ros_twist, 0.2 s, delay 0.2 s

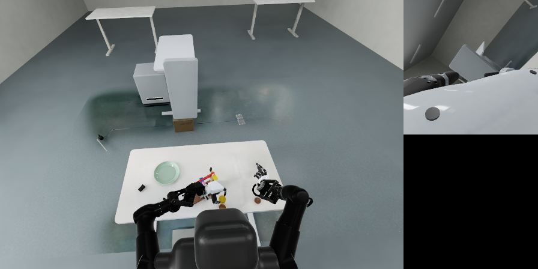R 539 -353 211, 99 5 14, 14 -58 -80, 30, tips -27 116 186, -32 170 207, -38 125 157, -59 130 148, -79 136 140. L 326 -82 208, -40 -40 -82, 72 -70 -1, 43, tips 9 109 197, 11 185 203, 23 127 151, 45 133 146, 66 138 140. Camera -45 34 1238, 65 -2 -76, -5 -100 -2

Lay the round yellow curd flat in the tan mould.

right_twist: {linear: {x: 0.000, y: 0.000, z: 0.000}, angular: {x: 0.00, y: 0.00, z: 0.00}}
right_gripper: {position: 0.034}
right_thumb: {thumb_x: 0.000, thumb_y: 0.000, thumb_z: 0.000}
right_index: {index_x: 0.000, index_y: 0.000, index_z: 0.000}
right_middle: {middle_x: 0.000, middle_y: 0.000, middle_z: 0.000}
right_ring: {ring_x: 0.000, ring_y: 0.000, ring_z: 0.000}
right_little: {little_x: 0.000, little_y: 0.000, little_z: 0.000}
left_twist: {linear: {x: -0.014, y: -0.016, z: -0.240}, angular: {x: 0.15, y: -0.22, z: 0.09}}
left_gripper: {position: 0.000}
left_thumb: {thumb_x: 0.000, thumb_y: 0.000, thumb_z: 0.000}
left_index: {index_x: 0.000, index_y: 0.000, index_z: 0.000}
left_middle: {middle_x: 0.000, middle_y: 0.000, middle_z: 0.000}
left_ring: {ring_x: 0.000, ring_y: 0.000, ring_z: 0.000}
left_little: {little_x: 0.000, little_y: 0.000, little_z: 0.000}
